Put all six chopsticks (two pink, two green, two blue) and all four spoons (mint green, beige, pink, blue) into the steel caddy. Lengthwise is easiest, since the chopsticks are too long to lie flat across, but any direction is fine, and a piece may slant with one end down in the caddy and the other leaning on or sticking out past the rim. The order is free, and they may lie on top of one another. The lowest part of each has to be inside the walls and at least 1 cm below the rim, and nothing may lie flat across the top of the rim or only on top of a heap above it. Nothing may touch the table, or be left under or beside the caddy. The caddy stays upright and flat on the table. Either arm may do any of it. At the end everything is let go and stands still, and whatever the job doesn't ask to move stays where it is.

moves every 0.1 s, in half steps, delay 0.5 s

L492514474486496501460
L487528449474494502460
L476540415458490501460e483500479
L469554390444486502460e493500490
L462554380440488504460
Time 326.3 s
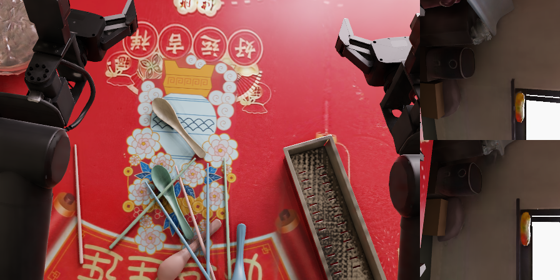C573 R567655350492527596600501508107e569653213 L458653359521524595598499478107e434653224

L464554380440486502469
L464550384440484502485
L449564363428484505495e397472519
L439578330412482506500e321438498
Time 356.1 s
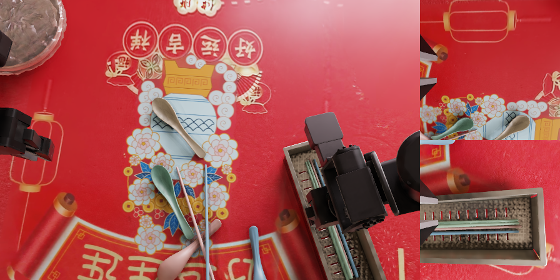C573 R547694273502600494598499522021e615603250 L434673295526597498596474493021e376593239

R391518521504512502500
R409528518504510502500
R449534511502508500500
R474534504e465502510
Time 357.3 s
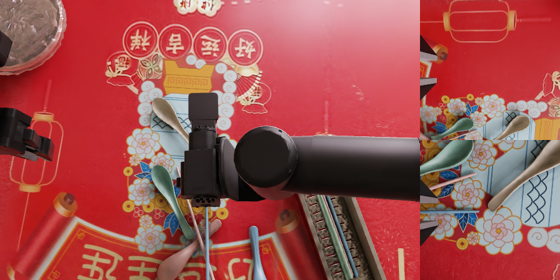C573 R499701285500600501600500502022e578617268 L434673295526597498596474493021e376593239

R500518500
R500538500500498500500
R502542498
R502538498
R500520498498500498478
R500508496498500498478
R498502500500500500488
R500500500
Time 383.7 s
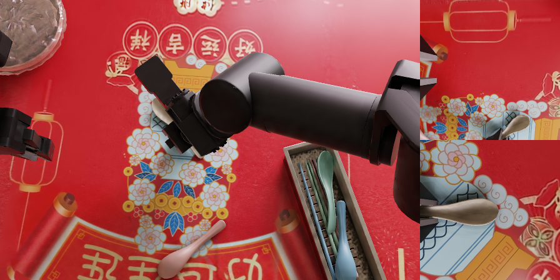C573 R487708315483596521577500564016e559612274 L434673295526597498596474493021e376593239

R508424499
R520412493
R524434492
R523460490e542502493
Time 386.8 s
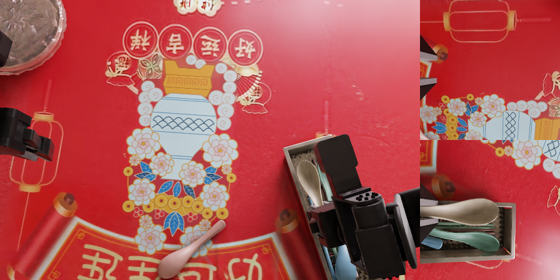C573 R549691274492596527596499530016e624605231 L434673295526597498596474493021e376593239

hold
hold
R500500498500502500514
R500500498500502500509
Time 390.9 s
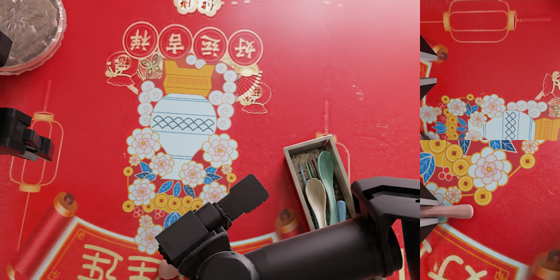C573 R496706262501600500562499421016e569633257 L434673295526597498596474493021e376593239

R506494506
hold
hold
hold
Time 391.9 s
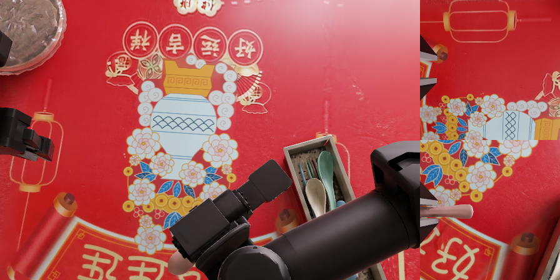C573 R502691263500600500563500423016e576622265 L434673295526597498596474493021e376593239

R602496531502440498490
R602498533502440498490
R605498537502440498490
R605498535502440498490
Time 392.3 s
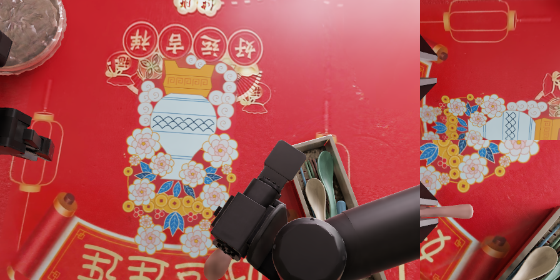C573 R515692266499600499585500448016e592611265 L434673295526597498596474493021e376593239

R599500536504444498490e536460470
R592504532502448498490e526472474
R566526524502464498490
R543546519502478498490
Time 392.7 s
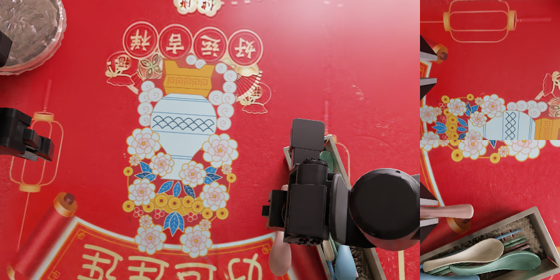C573 R534691271499600499600501493016e609594260 L434673295526597498596474493021e376593239

R520550501498490498490
R508542497
R502524498
R502508498
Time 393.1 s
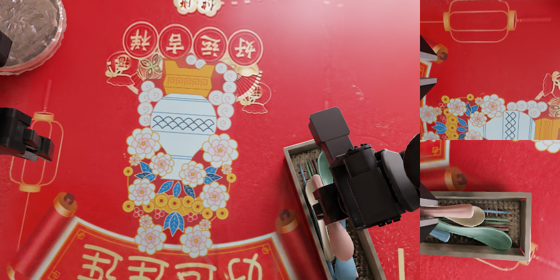C573 R553692276499600500594501533016e615586255 L434673295526597498596474493021e376593239

hold
hold
R500500500500498500514
R500500500500498500509
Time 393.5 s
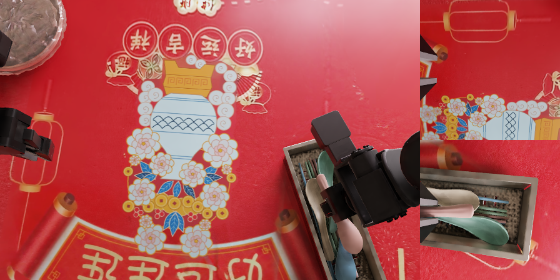C573 R557701278500600500592500539016e614588257 L434673295526597498596474493021e376593239

R500476500500500500506
R502454502
R510428505502500502540
R516414505502500502540
R514430507502500500534
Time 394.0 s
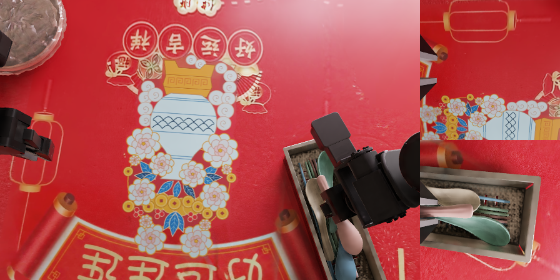C573 R557701277500600500592500540021e614588256 L434673295526597498596474493021e376593239

R511452507504498500516
R506476504502498500506e511498483
R502492502e507504491
hold
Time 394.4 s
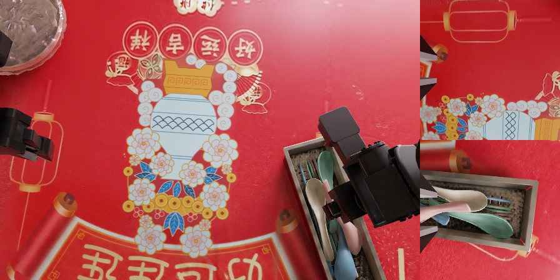C573 R559691276500600499592500539045e617584254 L434673295526597498596474493021e376593239

hold
hold
hold
hold
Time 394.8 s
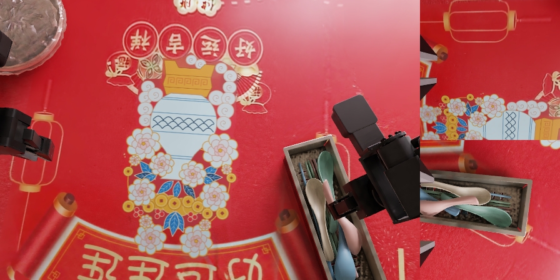C573 R561683277501600500592499540069e620580250 L434673295526597498596474493021e376593239

hold
hold
hold
hold
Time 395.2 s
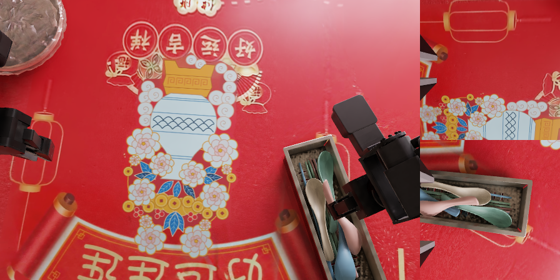C573 R561683277501600500592499540069e621580249 L434673295526597498596474493021e376593239

hold
hold
hold
hold
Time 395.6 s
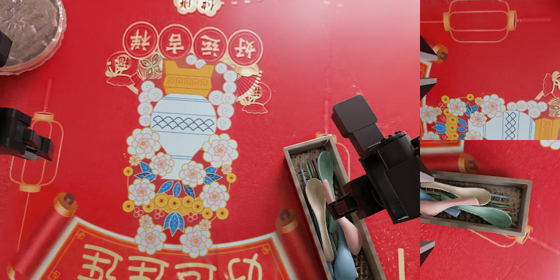C573 R561683277501600500592499540069e621580249 L434673295526597498596474493021e376593239

done
